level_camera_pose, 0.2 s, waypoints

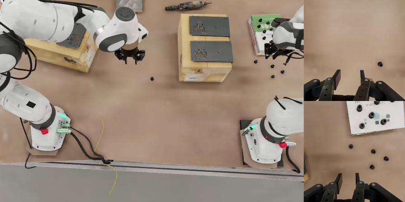R 594 1044 596, -2 100 -2, 100 2 -6, 32. L -91 1057 571, 0 100 -1, 100 0 -4, 45. Camera 1205, 1 94 33, 100 -1 0
R649761399498600498600502494032 L477764393500600499600500496045

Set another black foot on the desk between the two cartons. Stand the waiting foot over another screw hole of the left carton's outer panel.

R661768399500600499600500497033 L488771391501600500600499497044
